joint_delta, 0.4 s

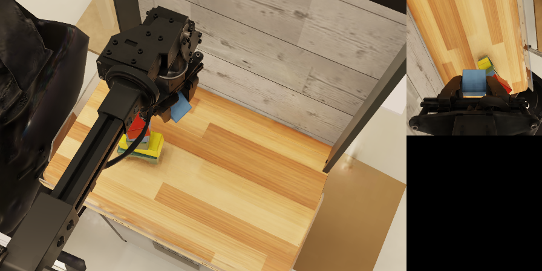R joints 1 2 7 2 82 -70, 304 14 178, -4 0 -100, -95 32 3, 29. Camera 78 -127 764, 32 14 -94, 41 -91 0

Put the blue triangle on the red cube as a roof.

R549461512499524546489
